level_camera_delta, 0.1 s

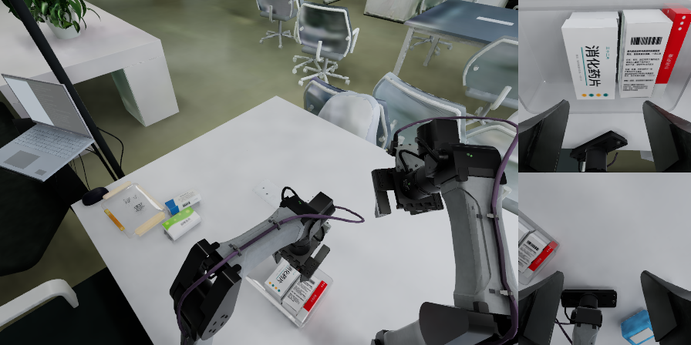R 325 528 382, -3 90 44, 100 0 7, 83. L 83 712 323, 9 99 10, 75 0 -66, 78. Camera 837, -1 72 70, 100 1 0

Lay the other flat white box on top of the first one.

R500500500500500500501 L500466483514499488507
